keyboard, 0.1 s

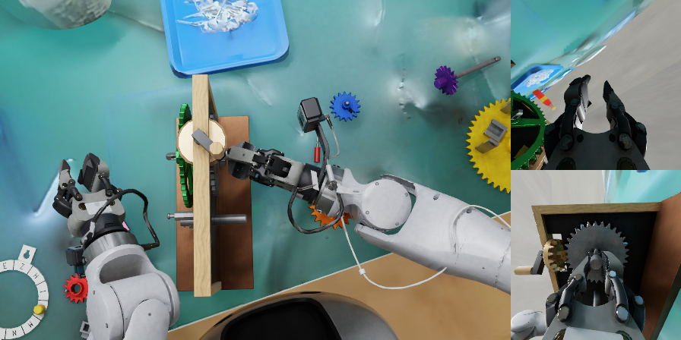R -35 821 175, -93 1 36, 1 100 1, 20. L -272 774 144, -48 36 80, -79 -57 -22, 21. Camera 946, 0 98 18, 100 0 0

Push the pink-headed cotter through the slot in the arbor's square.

R> x3 L> a2 f5 s2 k2 q2 l3 x1
